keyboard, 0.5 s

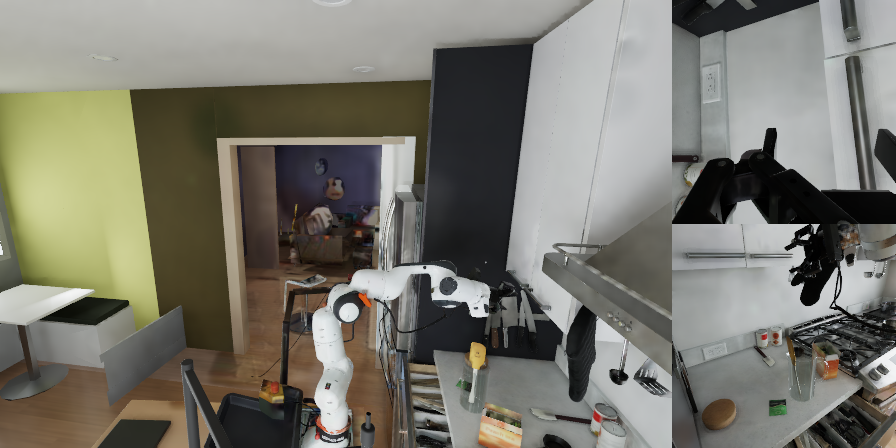R 701 597 1217, 87 34 35, 40 -90 -14, 75. Camera 1117, 0 22 97, 100 0 0

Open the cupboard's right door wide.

> d44 r7 w11 k3 e1 l2 x1
